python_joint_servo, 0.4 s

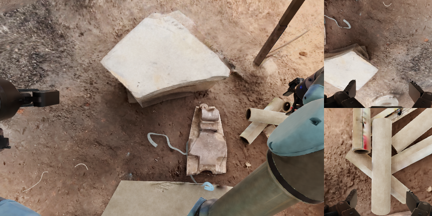R joints 48 -63 103 -128 -86 -126, 536 -500 35, 1 8 -100, -100 8 -1, 82. L joints 71 -127 113 -105 -82 -14, 376 288 432, 50 0 -87, 2 100 1, 88. Camera 150 1 907, 38 0 -92, 2 -100 0
right.servo_j([0.838, -1.097, 1.794, -2.229, -1.495, -2.207])
right.gripper.move(0.082)
left.servo_j([1.248, -2.219, 1.965, -1.827, -1.423, -0.247])
left.gripper.move(0.088)

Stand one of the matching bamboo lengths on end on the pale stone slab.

right.servo_j([0.925, -0.945, 1.920, -2.658, -1.726, -2.129])
